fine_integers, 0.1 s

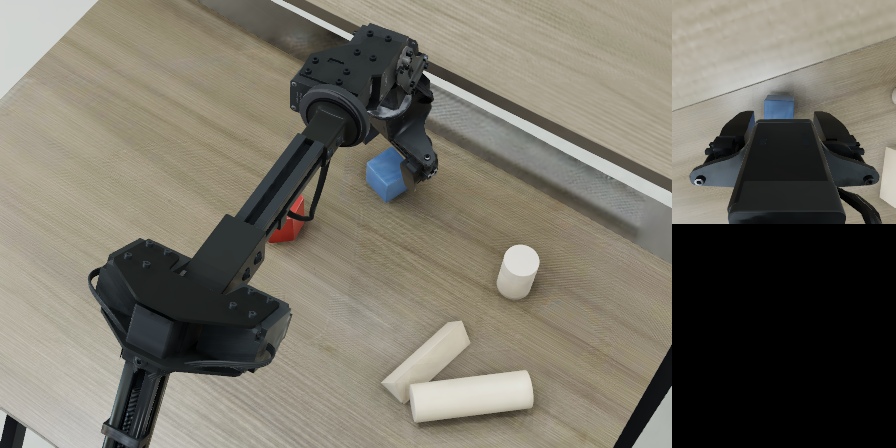R 468 63 64, 16 -3 -99, -25 -97 -1, 55. Camera 31 -188 844, 39 28 -88, 58 -81 0
46791,6320,6377,30928,-3990,2550,5539

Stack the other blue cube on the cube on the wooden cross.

47018,6773,5200,30846,-4058,2159,5564
